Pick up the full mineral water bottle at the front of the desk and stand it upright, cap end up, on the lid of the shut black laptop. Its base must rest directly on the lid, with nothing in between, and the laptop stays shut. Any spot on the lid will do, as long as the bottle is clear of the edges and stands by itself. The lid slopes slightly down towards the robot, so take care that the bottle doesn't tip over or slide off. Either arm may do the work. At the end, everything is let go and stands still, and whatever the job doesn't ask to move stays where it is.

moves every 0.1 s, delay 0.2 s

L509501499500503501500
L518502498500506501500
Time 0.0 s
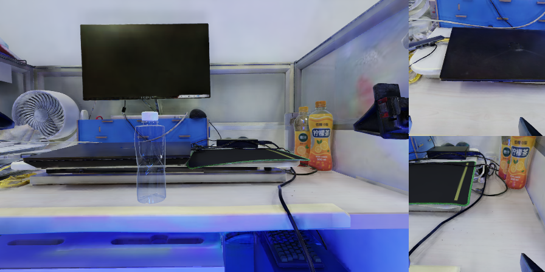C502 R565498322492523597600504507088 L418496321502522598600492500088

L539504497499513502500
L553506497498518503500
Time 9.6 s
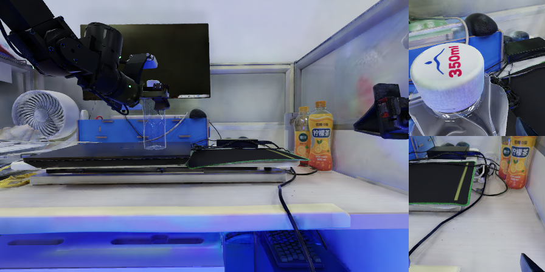C502 R565498322492523597600504507088 L466483381534523591593504465084

L486490466
L485490461
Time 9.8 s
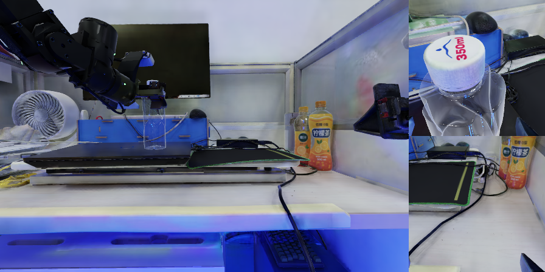C502 R565498322492523597600504507088 L465482377534523591593504465084

L486491464
L489493469
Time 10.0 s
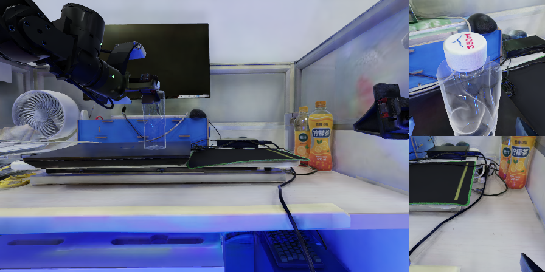C502 R565498322492523597600504507088 L462480370533523592594504465084

L492498479
L495500486
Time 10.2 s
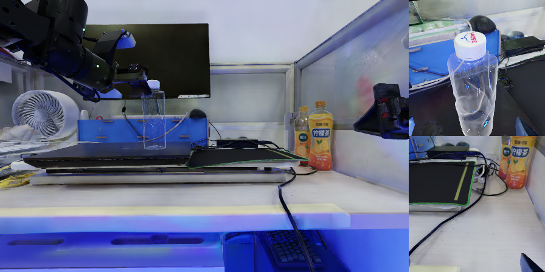C502 R565498322492523597600504507088 L459477363533522592594504465084

L498501493
L499501497
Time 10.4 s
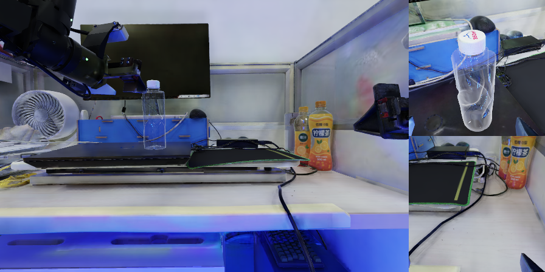C502 R565498322492523597600504507088 L458476359534522592594504465084

hold
hold
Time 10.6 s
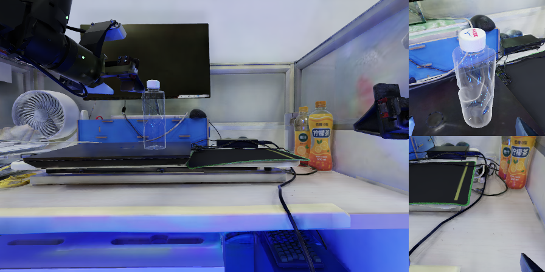C502 R565498322492523597600504507088 L458476358533522592594504465084

hold
hold
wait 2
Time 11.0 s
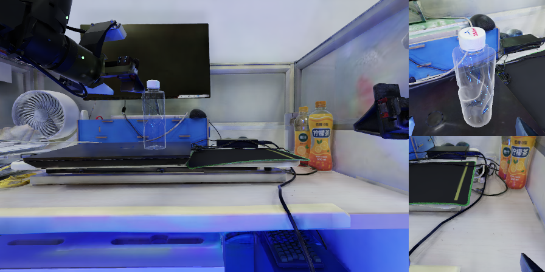C502 R565498322492523597600504507088 L458477358533522592594504465084

hold
hold
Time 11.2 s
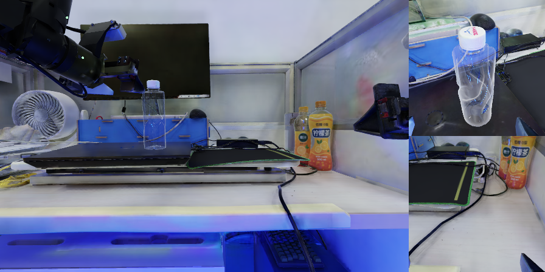C502 R565498322492523597600504507088 L458477358533523591594504465084

hold
hold
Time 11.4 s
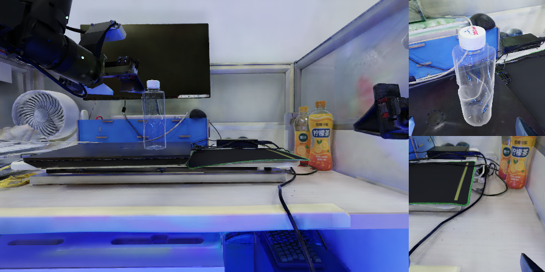C502 R565498322492523597600504507088 L458477358533523591594504465084

hold
hold
